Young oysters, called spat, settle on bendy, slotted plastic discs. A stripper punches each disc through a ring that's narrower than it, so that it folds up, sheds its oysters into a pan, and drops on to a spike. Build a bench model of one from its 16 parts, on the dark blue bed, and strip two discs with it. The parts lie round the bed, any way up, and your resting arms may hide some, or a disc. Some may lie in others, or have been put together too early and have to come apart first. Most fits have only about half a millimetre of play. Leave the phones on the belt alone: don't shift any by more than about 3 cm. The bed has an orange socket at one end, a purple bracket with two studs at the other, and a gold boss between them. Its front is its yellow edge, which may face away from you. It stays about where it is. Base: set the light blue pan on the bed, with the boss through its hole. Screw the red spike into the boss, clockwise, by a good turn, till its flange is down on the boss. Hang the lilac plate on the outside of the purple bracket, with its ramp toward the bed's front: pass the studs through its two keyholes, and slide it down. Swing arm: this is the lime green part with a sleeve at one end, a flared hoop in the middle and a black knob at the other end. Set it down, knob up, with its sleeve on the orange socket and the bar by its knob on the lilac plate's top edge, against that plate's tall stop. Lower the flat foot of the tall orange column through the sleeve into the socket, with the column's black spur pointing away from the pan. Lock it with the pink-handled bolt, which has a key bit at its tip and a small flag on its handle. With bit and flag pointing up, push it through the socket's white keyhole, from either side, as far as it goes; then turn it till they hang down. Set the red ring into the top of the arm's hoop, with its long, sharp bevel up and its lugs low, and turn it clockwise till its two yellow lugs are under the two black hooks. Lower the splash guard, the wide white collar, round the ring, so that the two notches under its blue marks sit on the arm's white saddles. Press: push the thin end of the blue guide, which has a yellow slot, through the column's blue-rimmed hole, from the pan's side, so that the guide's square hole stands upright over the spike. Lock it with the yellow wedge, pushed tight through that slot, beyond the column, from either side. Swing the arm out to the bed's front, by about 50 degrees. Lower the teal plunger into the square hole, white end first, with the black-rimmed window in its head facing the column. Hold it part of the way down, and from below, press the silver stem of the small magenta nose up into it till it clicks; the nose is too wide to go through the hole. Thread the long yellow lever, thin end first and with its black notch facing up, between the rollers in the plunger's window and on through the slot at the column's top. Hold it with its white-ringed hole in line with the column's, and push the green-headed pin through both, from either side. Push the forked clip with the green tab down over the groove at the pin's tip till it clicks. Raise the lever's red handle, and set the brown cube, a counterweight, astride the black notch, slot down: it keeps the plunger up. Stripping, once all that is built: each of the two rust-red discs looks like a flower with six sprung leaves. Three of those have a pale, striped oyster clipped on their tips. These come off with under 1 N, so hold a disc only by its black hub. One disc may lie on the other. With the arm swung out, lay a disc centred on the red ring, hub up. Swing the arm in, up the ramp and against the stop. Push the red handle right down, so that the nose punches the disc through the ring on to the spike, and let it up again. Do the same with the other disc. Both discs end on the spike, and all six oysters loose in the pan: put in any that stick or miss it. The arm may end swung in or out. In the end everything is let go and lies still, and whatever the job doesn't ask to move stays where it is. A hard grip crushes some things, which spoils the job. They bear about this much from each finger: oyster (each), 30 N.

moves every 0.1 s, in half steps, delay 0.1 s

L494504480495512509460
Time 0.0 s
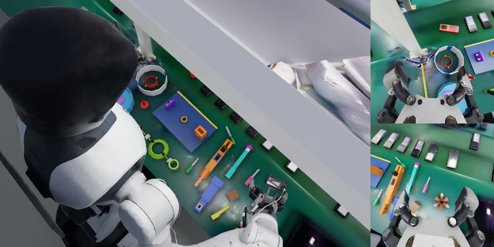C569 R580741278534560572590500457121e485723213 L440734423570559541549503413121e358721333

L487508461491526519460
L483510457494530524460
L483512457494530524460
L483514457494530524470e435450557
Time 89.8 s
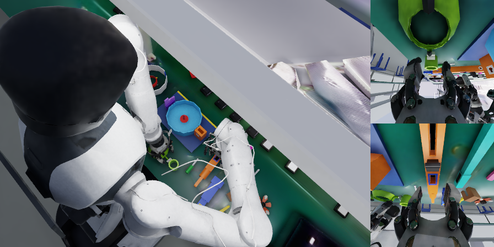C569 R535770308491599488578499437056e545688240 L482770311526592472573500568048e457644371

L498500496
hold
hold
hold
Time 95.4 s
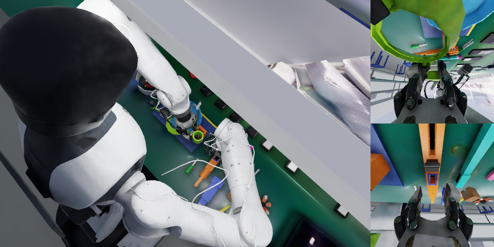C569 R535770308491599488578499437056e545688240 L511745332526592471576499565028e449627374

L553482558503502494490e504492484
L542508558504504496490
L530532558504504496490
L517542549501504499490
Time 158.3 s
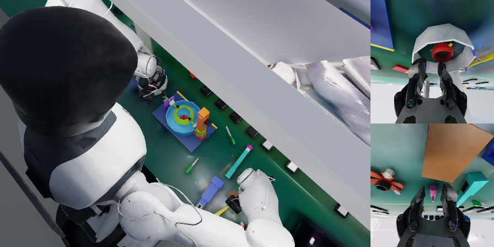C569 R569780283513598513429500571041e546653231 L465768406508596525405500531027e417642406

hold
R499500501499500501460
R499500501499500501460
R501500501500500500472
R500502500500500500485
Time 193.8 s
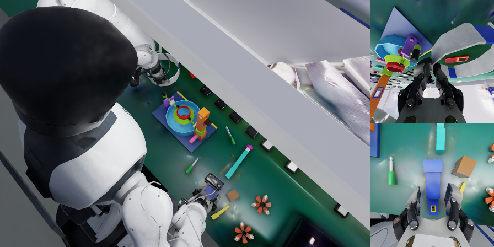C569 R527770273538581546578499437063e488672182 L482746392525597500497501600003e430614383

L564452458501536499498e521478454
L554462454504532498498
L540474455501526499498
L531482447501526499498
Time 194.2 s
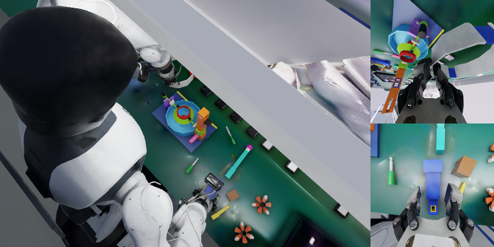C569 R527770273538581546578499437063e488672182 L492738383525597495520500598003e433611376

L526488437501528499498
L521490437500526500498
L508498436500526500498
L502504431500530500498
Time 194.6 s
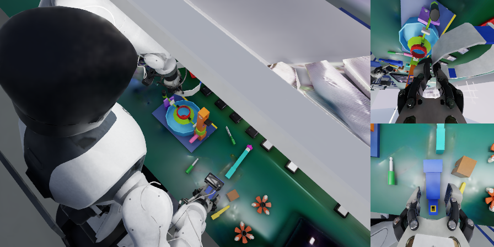C569 R527770273538581546578499437063e488672182 L496736371524597491538499592003e436610371

L498506432500528500498e517496470
L489510435500526500498e515496473
L481514438500526500498
L480514443500524500498
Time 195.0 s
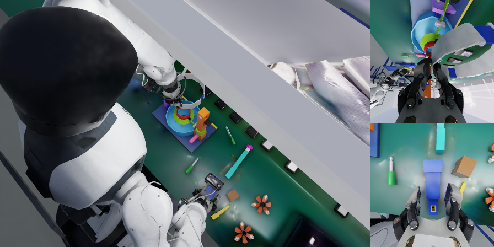C569 R527770273538581546578499437063e488672182 L494738358521597486556500583003e438609367

L489508465500516500498
L489506473500512500498
L485508475501512499498
L484510474500512500498e499504510
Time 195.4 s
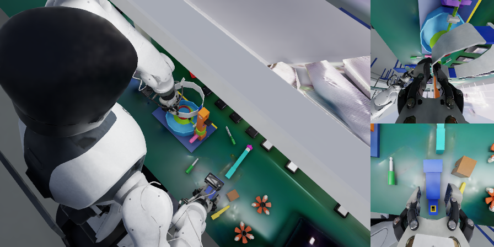C569 R527770273538581546578499437063e488672182 L491740351520597484564499577003e439609365

L487508479500510500498e499506516
L491506480500508500498
L492506485500508500498
L495506487500506500498
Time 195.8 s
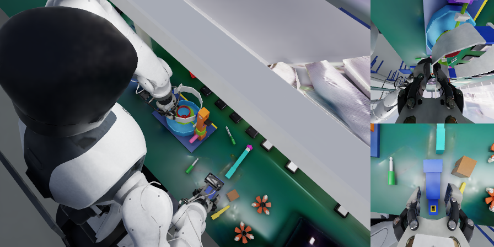C569 R527770273538581546578499437063e488672182 L488741348519597483569500573003e439610366

L494506489500504500498
L494504489500506500498e499506513
L494504489e498506514
L497504489499504499498
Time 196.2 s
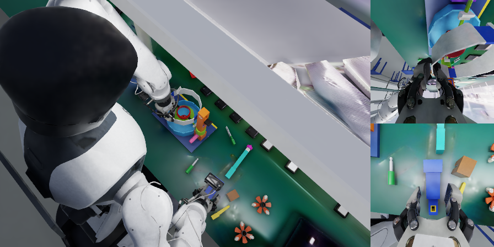C569 R527770273538581546578499437063e488672182 L487742346518597483571500571003e440610367

L498502493
hold
hold
hold
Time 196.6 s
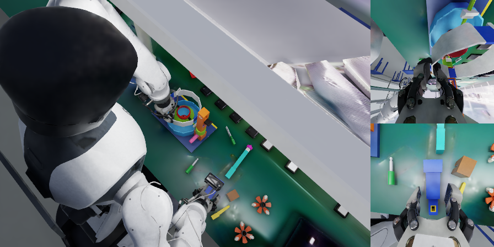C569 R527770273538581546578499437063e488672182 L487742345518597482572500569003e440611368

L503506497
L503510497
L501516499
L501522501
L500522500
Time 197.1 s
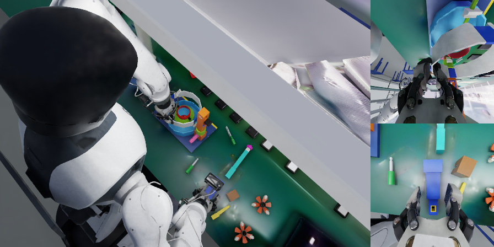C569 R527770273538581546578499437063e488672182 L487745345518597482572500569003e441612368

L500518500
L501516501
L501510501e502510513
L501508501e500510514
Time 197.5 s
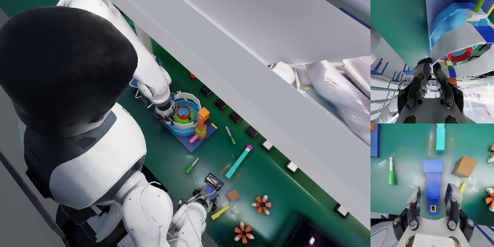C569 R527770273538581546578499437063e488672182 L487748345518597482572500569003e443615369

L503508500
L500512500
L500512500
L500508500
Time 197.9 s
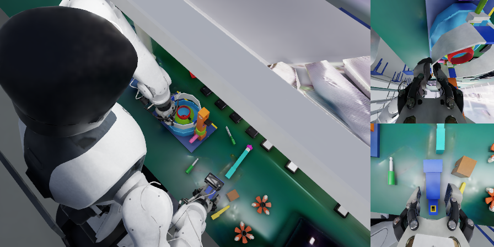C569 R527770273538581546578499437063e488672182 L487750345518597482572500569003e444616370

L501504501
hold
hold
L501506501
L501512501
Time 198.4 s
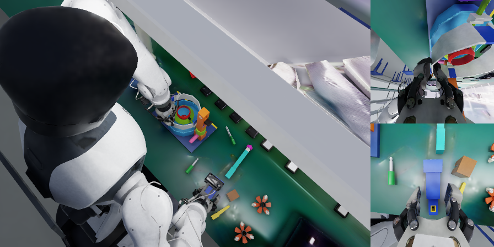C569 R527770273538581546578499437063e488672182 L487751345518597482572500569003e444617370

L501514501
L501512501
L501512501
L500512500
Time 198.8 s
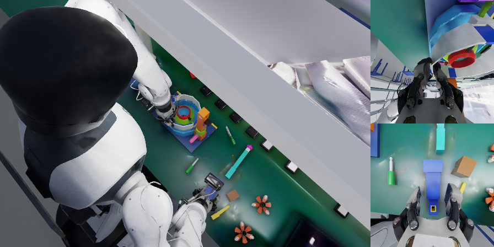C569 R527770273538581546578499437063e488672182 L487753345518597482572500569003e446619370

L500510500
L500504500
hold
hold
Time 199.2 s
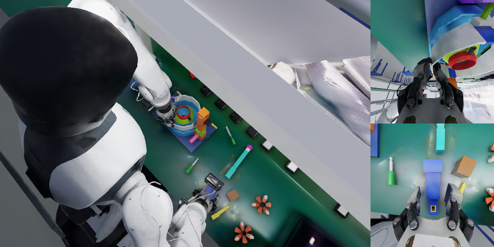C569 R527770273538581546578499437063e488672182 L487754345518597482572500569003e446620371

hold
L501500501500500500514
L501500501500500500512
L500500500500500500509
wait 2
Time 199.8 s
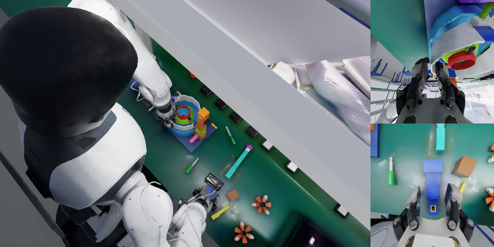C569 R527770273538581546578499437063e488672182 L487754345518597482572499569014e446619371

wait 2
L496484504
L493466507
L495456509
L495456506
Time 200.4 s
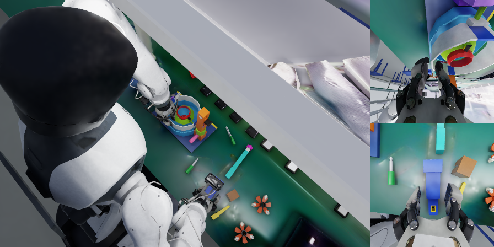C569 R527770273538581546578499437063e488672182 L486749346518597482572500569014e443616371

L493474516499482499528
L494490527497466497528
L490498531499462499517
L491498530499462499500e486494509
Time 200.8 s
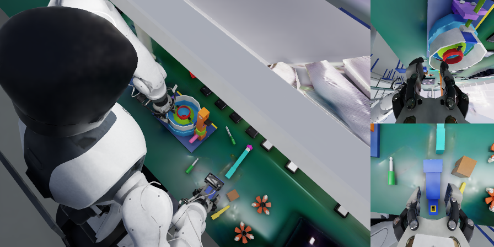C569 R527770273538581546578499437063e488672182 L485746351522596485557500582041e438613373

L490498529498462496500e488494507
L490498531498462496500
L488500530499462499500
L491500530500462497500
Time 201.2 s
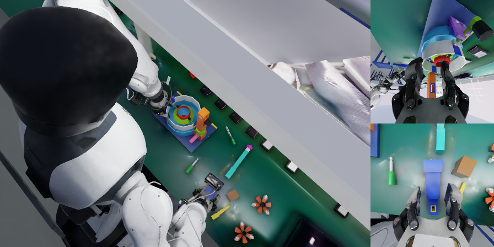C569 R527770273538581546578499437063e488672182 L483745357528596491532500595041e435612376

L490500526500462497500
L490500526497462497500
L490500526498462496500
L490500529500462497500e490502510
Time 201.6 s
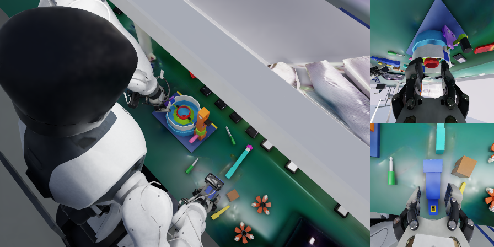C569 R527770273538581546578499437063e488672182 L481745363532595499504499600041e433613380

L488500527499462499500e492502509
L491500530500462497500
L490500529501462496500
L490500526500464497500
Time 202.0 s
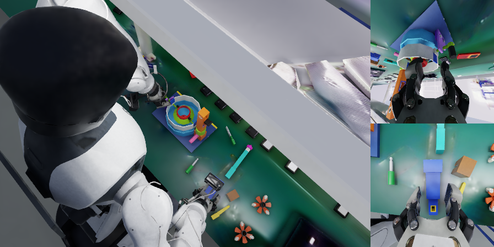C569 R527770273538581546578499437063e488672182 L479745369533594509475499597041e430614383

L491500524500464497500
L492500526500462497500
L492502512499478499500
L495500511501482499500e500502503
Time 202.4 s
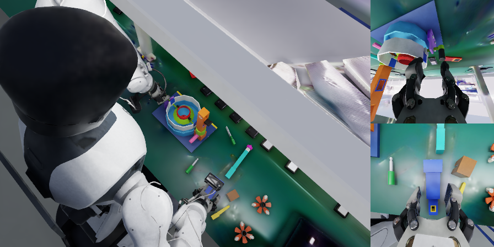C569 R527770273538581546578499437063e488672182 L477745374532593517454500589041e429616386

L493500516501476499500e501502501
L495500514501478499500
L497500509500488500500
L499500507500490500500
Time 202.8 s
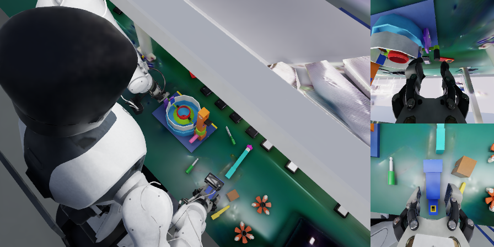C569 R527770273538581546578499437063e488672182 L476745377530593522442499581041e429617387

L499500510501486499500
L499500510500486497500
L499500510499486499500
L498500511500486500500
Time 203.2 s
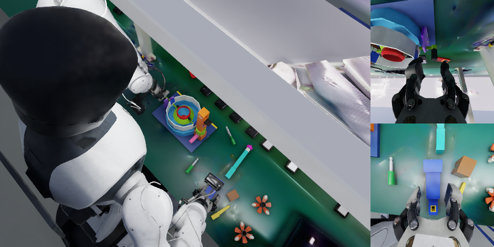C569 R527770273538581546578499437063e488672182 L475745379528593525434500575041e428617388

L499498507501490499500
hold
hold
hold
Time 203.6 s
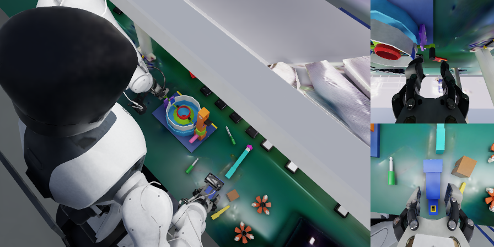C569 R527770273538581546578499437063e488672182 L475745380528592527431500572041e429619389

hold
L506526505
L512550511
L512552511
L509542511
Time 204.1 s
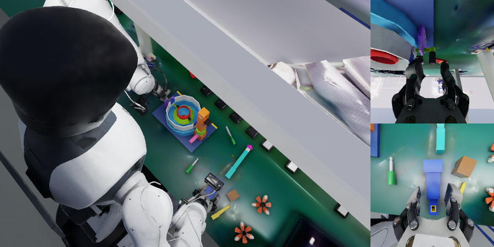C569 R527770273538581546578499437063e488672182 L477752382527592527431500572041e432623390

L507522507500500500460
L503508503500500500460
L501502501499500499473
L501500501499500499482
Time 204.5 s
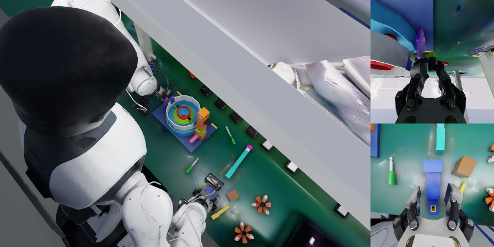C569 R527770273538581546578499437063e488672182 L478755382528592526431500572019e434626390

L500500500500500500482
L500500500500500500482
L525498518501512501490
L546494535503526503490
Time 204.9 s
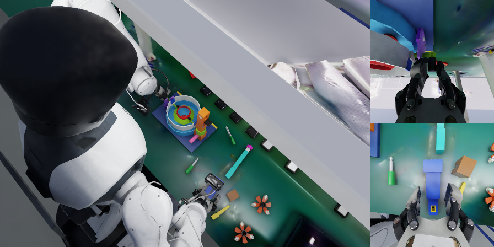C569 R527770273538581546578499437063e488672182 L478755383527593525433500574020e434626390

L500500500500500500490
L500500500500500500490
L496504496499512504490
L493500493
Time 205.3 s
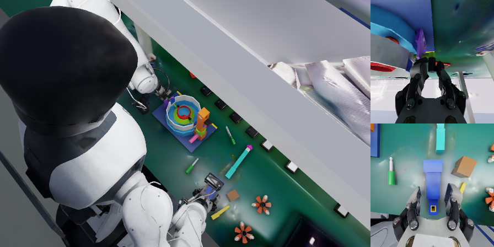C569 R527770273538581546578499437063e488672182 L478755383527594523436499577020e433625390

L494502495
L497502497
L497500497
L499496499503490500490
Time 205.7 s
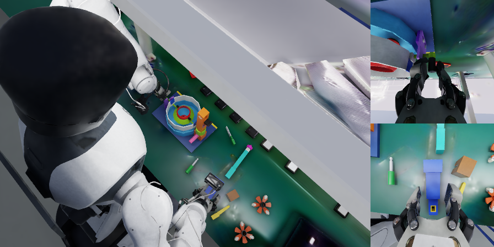C569 R527770273538581546578499437063e488672182 L478755382527594523437499577020e434625390

L500492500506482497490
L509494505506492497490
L513498509501504499490
L510498510
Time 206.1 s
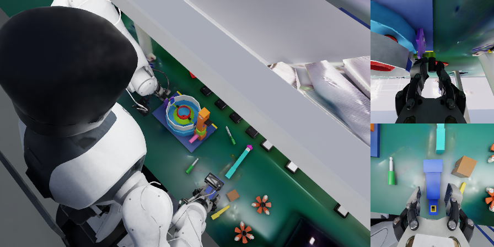C569 R527770273538581546578499437063e488672182 L478755383526593527432498574019e434626390

L509498508500504500490
L512498508501506499490
L513498509
L510498510500504500490
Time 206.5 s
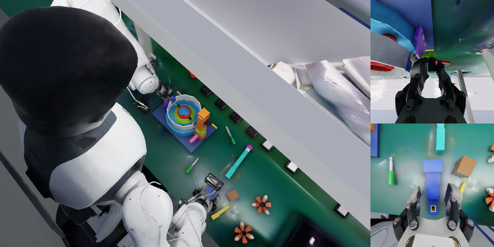C569 R527770273538581546578499437063e488672182 L480755384527593526435498576019e434625390

L512496511500506500490
L512496508
L507498504
L506498503
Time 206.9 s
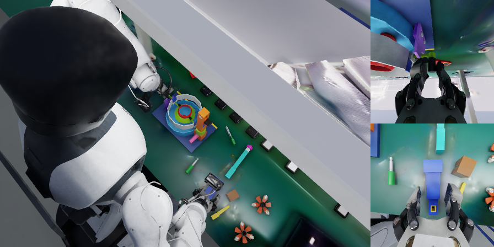C569 R527770273538581546578499437063e488672182 L481755385527593525436498577019e434625390

L503498503
L503498503
L503498503
L504498501
L504498501
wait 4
L523500516500516500490
L546502530499530501490
L556504534499534501490
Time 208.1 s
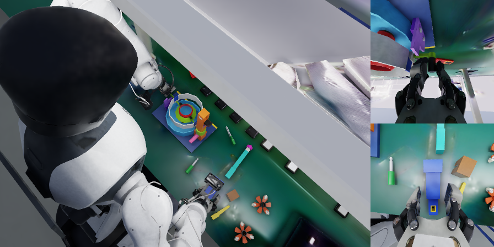C569 R527770273538581546578499437063e488672182 L486754389530593522445498584019e435625389

L560506532497534500490
L537508519497520500490
L539508514497520500490e522510488
L554510518497530500490e528516485
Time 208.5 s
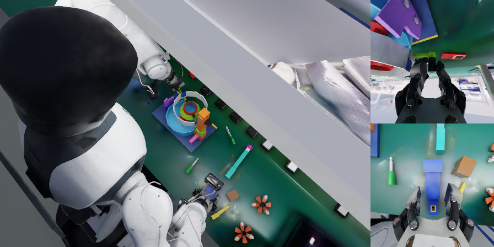C569 R527770273538581546578499437063e488672182 L497755394534593515462499593019e438626387

L541508511499522501490
L540510507499520501490
L555510508496530502490
L540510504496522502490
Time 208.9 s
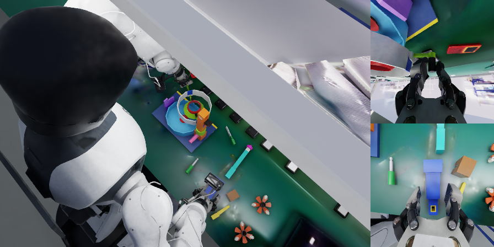C569 R527770273538581546578499437063e488672182 L508755397536593507481500598019e442630385

L542510501497522500490
L557510501497530500490
L541510500499522501490
L537510496499518501490
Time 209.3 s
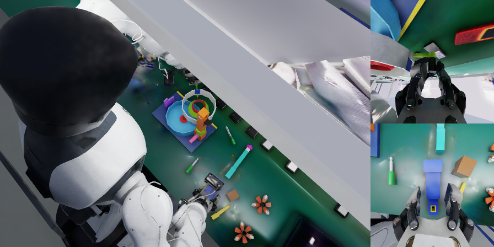C569 R527770273538581546578499437063e488672182 L518756398537593500498501600019e446636384

L542510493499522501490
L542510493499522501490
L522508494499512501490
L518508492499510501490
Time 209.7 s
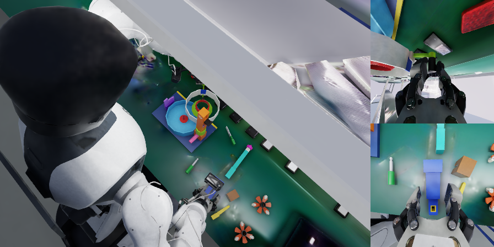C569 R527770273538581546578499437063e488672182 L526756398537593495511501599019e449641383

L520508491500512503490
L520508491500512503490
L514508491499510501490
L510508493499508501490
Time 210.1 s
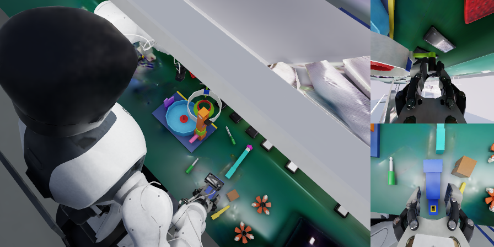C569 R527770273538581546578499437063e488672182 L530756397536593492518501598019e451645382

L507508493499506501490
L505508491499506501490
L505508491499506501490
L507508493500506503490
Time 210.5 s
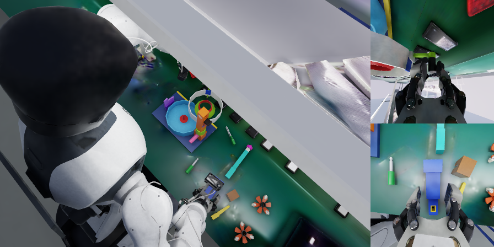C569 R527770273538581546578499437063e488672182 L533756397536593490522501597019e452647382

L504508493
L500508494
L496506496
L494506495
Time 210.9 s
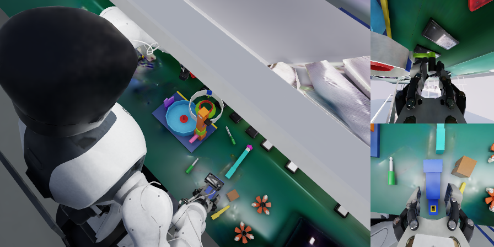C569 R527770273538581546578499437063e488672183 L534756397536593490524501597019e452649381

L494506495
L494506495
L496506496
L496506496
L496506496
L496506496
L496504496
L496504496
L496504496
L497504494
L497504494
L497504494
L497504494
L497504494
R503500503494500503500 L497504494
R504500504489500509500 L496504493
R506496508495498506500 L496504493499502501516
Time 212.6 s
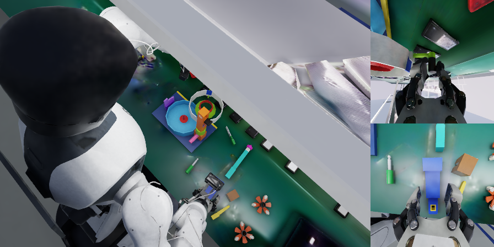C569 R527771273535584542578499437063e489672183 L534757397535593491523501597019e452649381

R506494505 L496504493499502501516
L496504493499500501513
hold
L502496504
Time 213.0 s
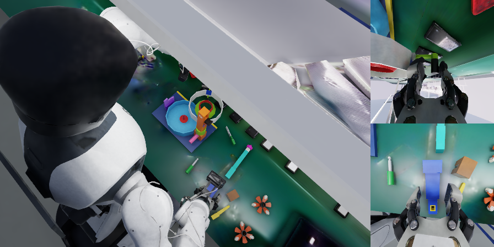C569 R528770273534584542578499437063e491673183 L533758395534593490524502597035e452648381

L502496504
L502496504
L492468506
L482442511
L488450510
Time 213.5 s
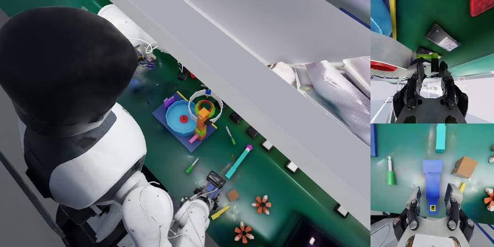C569 R528770273534584542578500438063e491673183 L531753396534594490524502597035e451644381

L478466485503508494500
L462474459504516490500
L452472455505518491500
L464480474504512496500
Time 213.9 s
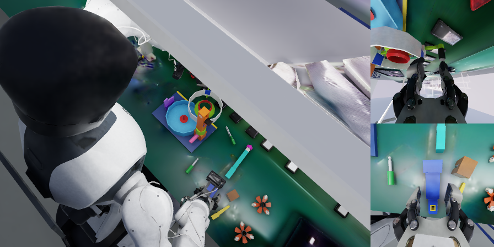C569 R528770273534584542578500438063e491673183 L525747389538592488533498594035e447633380

L471480470503512494500
L469474457504516490500
L464470447502518489500
L475478465501512493500
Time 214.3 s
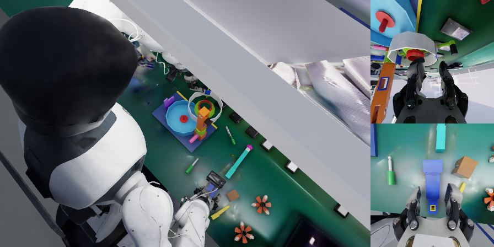C569 R528770273534584542578500438063e491673183 L518742380542589485543494590035e444624378

L486478462503510494500
L491472448504516490500
L491466434502520489500
L493478461501512493500
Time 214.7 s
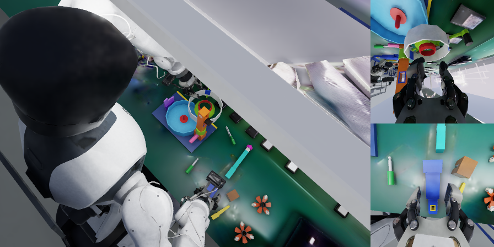C569 R528770273534584542578500438063e491673183 L516737370546587482552490585035e442618375

L519480468501512493500
L543476463501518490500e512498478
L551472457501520487500
L532482478503512491500
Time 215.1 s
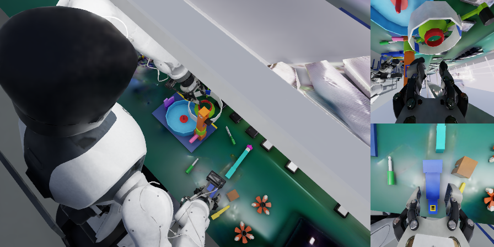C569 R528770273534584542578500438063e491673183 L521733362549584477561486578035e443617372

L530490498500508494500
L536494509500510494500
L537496510501508493500
L530498509500506494500
